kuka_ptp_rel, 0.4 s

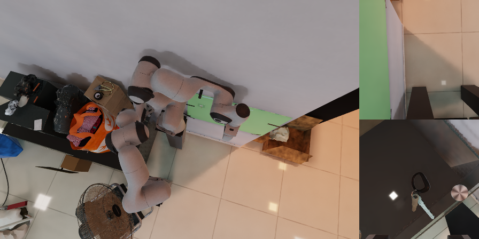R joints 126 55 -6 -104 22 152 10, -291 261 102, -3 -12 -99, 67 73 -11, 44. L joints 1 -39 -1 -159 0 119 45, 326 250 495, -2 1 -100, 0 -100 -1, 78. Camera 139 -104 1561, -9 28 -96, 96 28 0

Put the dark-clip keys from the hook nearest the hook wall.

R: PTP_REL {A1 0.14, A2 0.51, A3 0.00, A4 0.52, A5 0.05, A6 -0.01, A7 0.12}
R: GRIP(45.1)
